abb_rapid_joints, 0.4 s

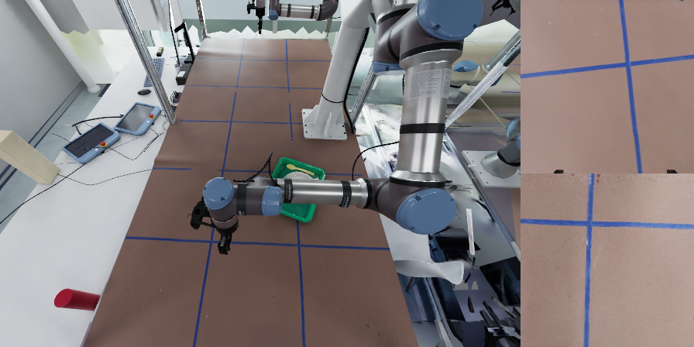R joints 92 -97 98 -92 131 -4, 444 -842 213, 1 -7 -100, 2 -100 7, 87. L joints -92 -89 -92 -89 -136 9, 481 843 233, 1 1 -100, -12 -99 -1, 87. Camera 364 1105 1007, 2 -57 -82, -100 -4 0
T_ROB_R: MoveAbsJ [92.4,-96.6,98.0,-92.3,131.5,-4.1], vmax, fine, tool0;
T_ROB_R: g_MoveTo 87.2;
T_ROB_L: MoveAbsJ [-92.4,-88.6,-91.7,-89.4,-135.6,8.9], vmax, fine, tool0;
T_ROB_L: g_MoveTo 87.4;

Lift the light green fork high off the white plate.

T_ROB_L: MoveAbsJ [-84.2,-85.2,-95.7,-93.4,-133.3,1.9], vmax, fine, tool0;
